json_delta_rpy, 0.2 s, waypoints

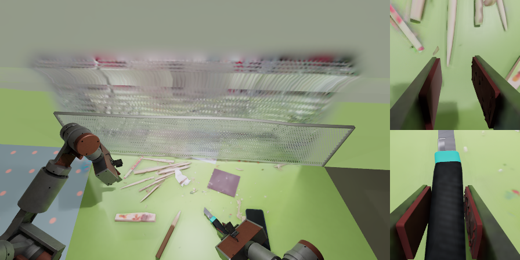R 300 -99 36, 57 43 -70, 60 -80 0, 26. L 480 336 115, 8 -15 -99, -86 -51 0, 24. Base. Camera 61 -1 814, 71 1 -71, 1 -100 -1

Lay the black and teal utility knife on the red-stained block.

{"right": {"position": {"x": 0.0, "y": -0.4, "z": 8.2}, "rotation": {"roll": 0.1, "pitch": 0.0, "yaw": 0.0}, "grip": 0.00}, "left": {"position": {"x": 0.0, "y": -0.3, "z": 0.0}, "rotation": {"roll": 0.0, "pitch": 0.0, "yaw": -0.1}, "grip": 0.30}}
